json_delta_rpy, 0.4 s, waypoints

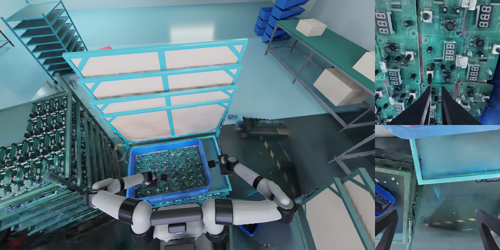R 314 -298 212, 3 -2 -100, 100 0 3, 89. L 296 203 50, -3 1 -100, -99 -10 3, 11. Camera -76 -41 1218, 61 -3 -79, -8 -100 -2

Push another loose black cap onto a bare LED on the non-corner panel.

{"right": {"position": {"x": -0.2, "y": 0.0, "z": -0.3}}, "left": {"position": {"x": 3.6, "y": -18.0, "z": -7.0}, "rotation": {"roll": 0.0, "pitch": -0.9, "yaw": -4.9}}}
